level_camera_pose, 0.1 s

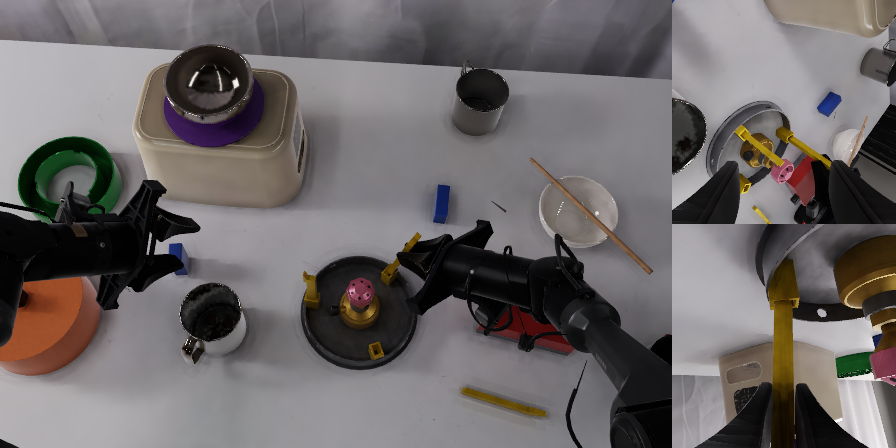R 102 878 376, -66 60 45, -64 -14 -75, 12. L -190 773 347, 60 71 37, 44 -68 59, 48. Camera 981, 0 90 44, 100 0 0
R526720344434560545436486425012 L453693337560571537544432559048

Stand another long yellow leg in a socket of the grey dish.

R525722344438565544435490424000 L453693337560571537543432559048
